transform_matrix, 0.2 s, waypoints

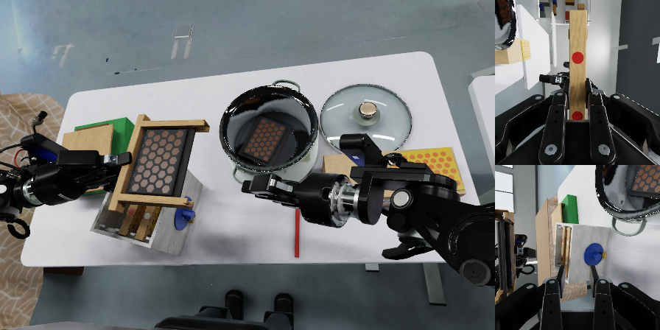R 322 -105 246, 22 85 -48, 1 -49 -87, 35. L 337 105 318, 27 -96 8, 0 8 100, 21. Camera 166 -195 726, 38 20 -90, 10 -98 -18
right matrix: 0.974 0.011 0.224 0.322 -0.191 -0.490 0.851 -0.105 0.119 -0.872 -0.475 0.246; gripper: 0.035
left matrix: 0.964 0.003 0.267 0.337 0.266 0.084 -0.960 0.105 -0.025 0.996 0.080 0.318; gripper: 0.021

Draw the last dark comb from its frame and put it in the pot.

right matrix: 0.973 0.005 0.232 0.323 -0.213 -0.379 0.901 -0.094 0.093 -0.925 -0.368 0.272; gripper: 0.036
left matrix: 0.964 0.004 0.266 0.337 0.265 0.084 -0.961 0.105 -0.026 0.996 0.080 0.318; gripper: 0.000
